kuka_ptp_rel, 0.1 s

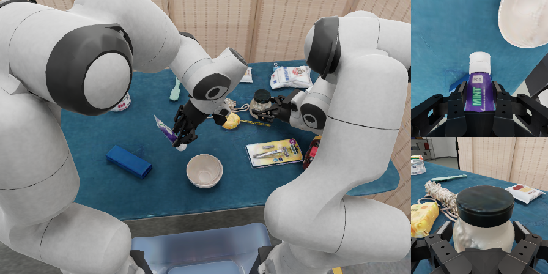R joints -14 37 -3 -125 112 114 153, 601 -251 43, 66 67 -32, 71 -70 0, 85. L joints -20 11 -17 -131 25 110 -21, 372 70 141, -14 55 -82, -97 -23 1, 36. Camera -200 0 871, 62 -3 -79, -4 -100 0

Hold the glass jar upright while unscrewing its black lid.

R: PTP_REL {A1 -0.95, A2 0.01, A3 1.02, A4 0.07, A5 -0.22, A6 0.53, A7 -0.15}
R: GRIP(84.6)
L: PTP_REL {A1 -0.07, A2 -0.21, A3 -0.40, A4 0.14, A5 -1.62, A6 1.92, A7 0.53}
L: GRIP(0.0)
